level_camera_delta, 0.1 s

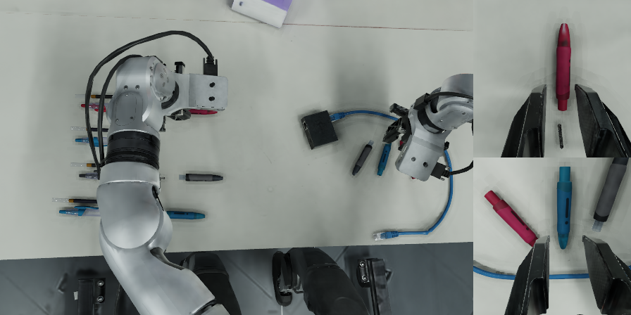R 362 668 174, -4 99 -11, -93 0 36, 26. L 11 680 225, 33 94 11, 0 12 -99, 22. Camera 701, 14 97 21, 99 -14 0

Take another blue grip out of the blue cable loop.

R499519498499499499499 L504468499499498498510
